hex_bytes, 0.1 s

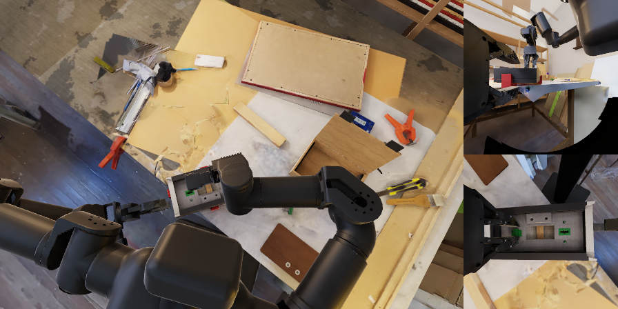R -8 892 169, -1 100 1, -26 -1 97, 27. L -226 918 90, 97 0 24, 0 100 0, 65. Camera 957, 1 96 29, 100 -1 0

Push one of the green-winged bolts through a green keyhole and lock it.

8097FE804800800800A0980080080080080080062A
